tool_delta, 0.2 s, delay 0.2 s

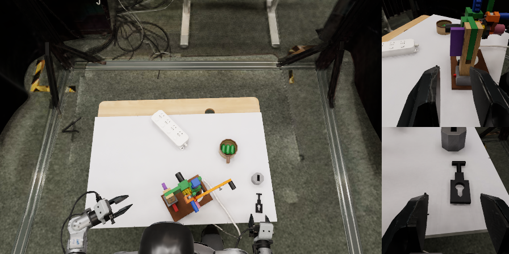R 264 1134 79, 5 44 90, 100 2 -6, 51. L -229 978 122, 84 25 49, 50 0 -86, 28. Camera 1196, -1 92 38, 100 1 0

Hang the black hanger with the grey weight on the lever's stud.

R482509500496495500501 L500500500500500500501
